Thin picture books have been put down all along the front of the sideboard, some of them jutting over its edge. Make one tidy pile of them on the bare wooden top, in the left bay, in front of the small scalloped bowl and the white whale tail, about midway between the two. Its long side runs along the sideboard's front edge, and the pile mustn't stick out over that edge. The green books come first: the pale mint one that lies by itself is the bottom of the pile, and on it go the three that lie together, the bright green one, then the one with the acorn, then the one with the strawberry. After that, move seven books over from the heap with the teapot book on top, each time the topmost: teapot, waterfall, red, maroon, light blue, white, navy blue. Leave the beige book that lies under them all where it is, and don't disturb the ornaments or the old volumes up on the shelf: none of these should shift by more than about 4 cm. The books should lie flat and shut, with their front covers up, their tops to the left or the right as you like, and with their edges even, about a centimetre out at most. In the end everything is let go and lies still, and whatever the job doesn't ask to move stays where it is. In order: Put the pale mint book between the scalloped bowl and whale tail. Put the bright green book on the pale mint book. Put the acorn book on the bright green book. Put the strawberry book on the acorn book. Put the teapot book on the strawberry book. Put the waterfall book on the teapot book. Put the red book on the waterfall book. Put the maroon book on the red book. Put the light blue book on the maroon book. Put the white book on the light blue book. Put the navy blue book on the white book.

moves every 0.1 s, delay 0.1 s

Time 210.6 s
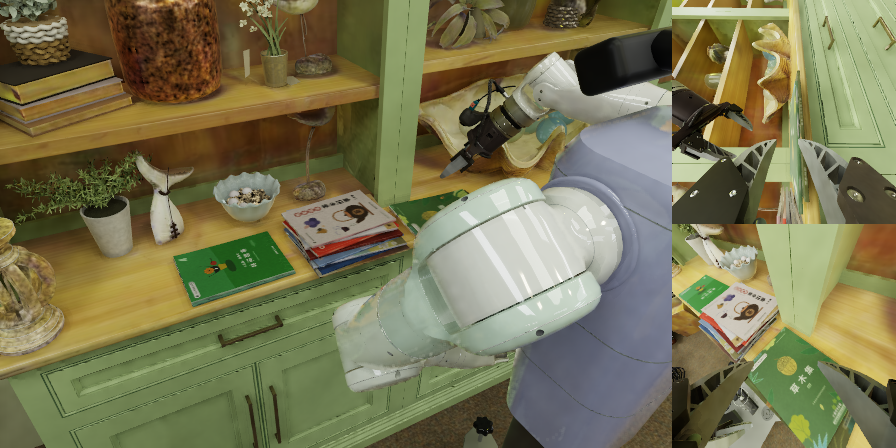C534 R566639509438577518543515589079e663585438 L578664479509501600500600499026e515626364

R486525523 L493506505
R481534530 L490507508
R482544530 L490507512
R484547527 L494504515501500500500
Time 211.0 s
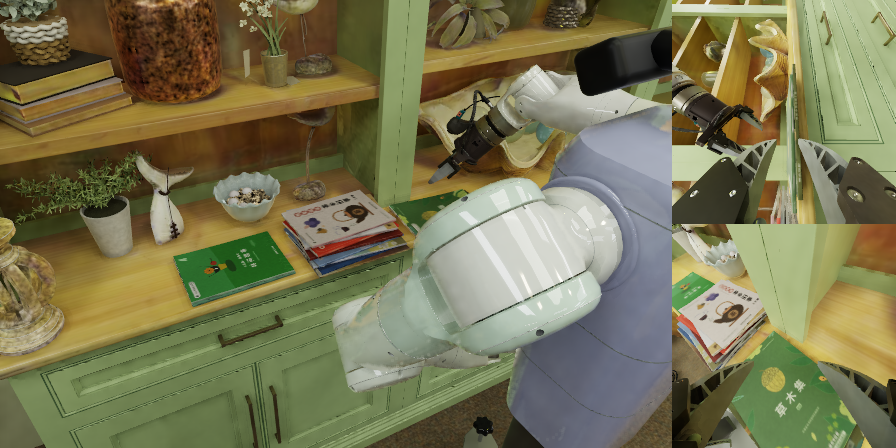C534 R560649519438576518543514589079e653588442 L575666482509501600500600499026e515626365

R491545518e468508509 L498500514
R495539510 L500499510
R500527503 L502498505
R500517498 L501498502
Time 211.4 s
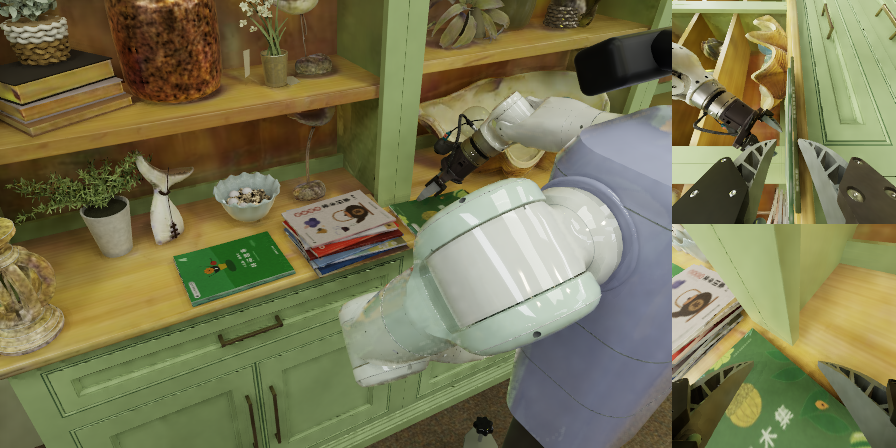C534 R557665526438576518543515589079e642591445 L574667486509500600500600500026e517626366

R502509493 L500498501
R503504490
R506501483
R508500478
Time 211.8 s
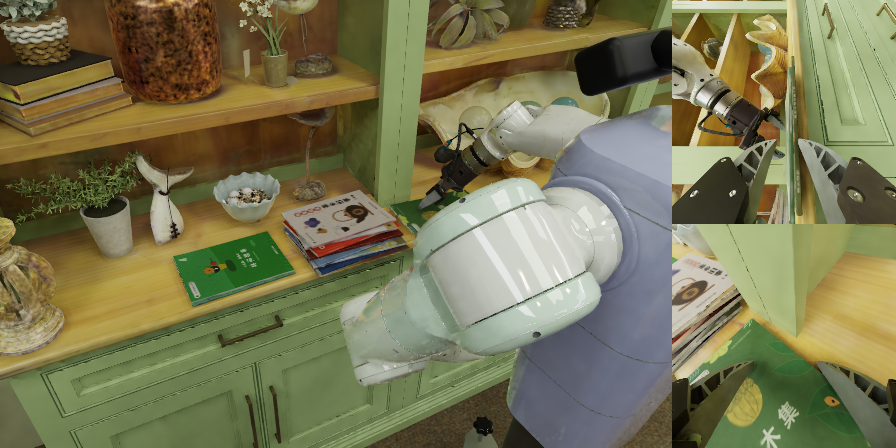C534 R558668523438577518544514589079e644593444 L574667486509500600500600500026e517626367

R508501477
R507502479 Le502503496
R504501486 L501500500e503503496
R502500493
